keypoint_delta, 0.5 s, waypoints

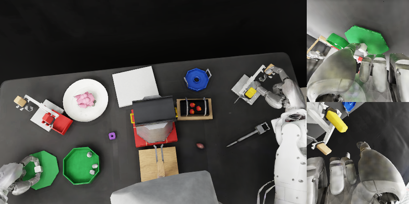R 368 881 379, -58 50 64, -73 2 -69, 44, tips -45 -68 200, -43 -121 199, -19 -77 100, 0 -79 94, 19 -84 81. L -415 1051 97, 47 86 18, -37 0 93, 19, tips -41 85 194, -40 112 195, -17 76 101, 2 78 95, 21 81 85. Camera 1073, 0 95 32, 100 0 0

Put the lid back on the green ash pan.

R499500499505501504498501499t500500500i500500500 L500468501503500487494500511i500500500
